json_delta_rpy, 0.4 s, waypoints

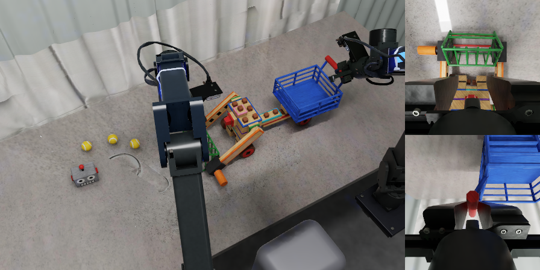R 362 -420 189, 68 -8 -73, 11 99 0, 16. L 429 36 170, -3 -29 -96, 100 -8 0, 41. Camera -169 354 1037, 51 -29 -81, -51 -86 -1

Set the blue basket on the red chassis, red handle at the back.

{"right": {"position": {"x": 3.5, "y": 2.6, "z": -2.8}, "rotation": {"roll": 0.0, "pitch": -2.0, "yaw": 0.5}, "grip": 0.00}, "left": {"position": {"x": 0.1, "y": 0.0, "z": 0.1}, "grip": 0.50}}
